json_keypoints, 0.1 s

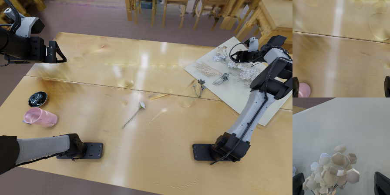R 586 -598 38, 74 15 -66, 17 -98 -3, 79. L 276 349 312, 45 -2 -89, -1 -100 2, 98. Camera -32 2 617, 46 1 -89, 1 -100 -1
{"right": {"points": [497.9, -615.7, 117.4, 577.9, -549.2, 39.9, 595.1, -646.2, 37.0]}, "left": {"points": [221.9, 352.0, 418.9, 275.8, 290.1, 313.3, 276.4, 408.3, 310.4]}}

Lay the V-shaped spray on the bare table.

{"right": {"points": [503.9, -612.8, 121.6, 585.7, -547.5, 44.9, 602.6, -644.8, 43.7]}, "left": {"points": [221.9, 352.0, 418.9, 275.7, 290.0, 313.3, 276.4, 408.1, 310.4]}}
